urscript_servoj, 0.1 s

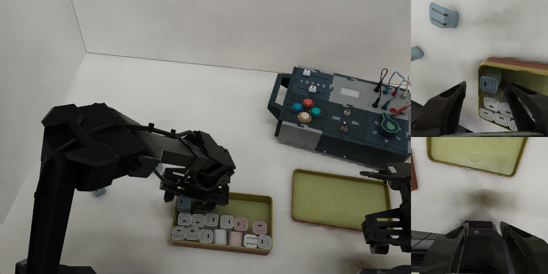R joints -2 -41 71 -1 59 -1, 105 -297 143, 0 0 -100, 1 -100 0, 52. L joints -50 26 27 20 56 -61, 242 100 43, 3 41 -91, -9 -91 -41, 61. Camera -110 44 820, 57 0 -82, 0 -100 0
servoj([-0.0389, -0.7189, 1.2343, -0.0178, 1.0354, -0.0242]) # right
rq_move(56) # right
servoj([-0.8777, 0.4623, 0.4717, 0.3571, 0.9720, -1.0579]) # left
rq_move(24) # left

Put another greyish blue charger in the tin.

rq_move(57) # right
servoj([-0.8786, 0.3694, 0.4714, 0.3380, 1.0463, -1.0208]) # left
rq_move(21) # left
